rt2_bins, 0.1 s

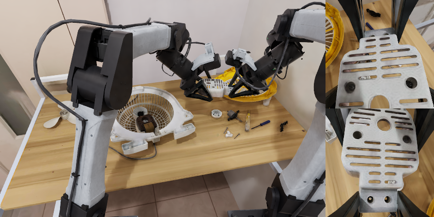R 331 -181 159, 12 63 -77, 98 -18 1, 38. L 349 -112 152, -19 -75 -64, -97 24 1, 80. Camera -140 38 538, 73 0 -68, -4 -100 -4

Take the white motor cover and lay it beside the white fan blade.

0 128 128 128 128 128 128 174 128 128 128 128 128 128 78
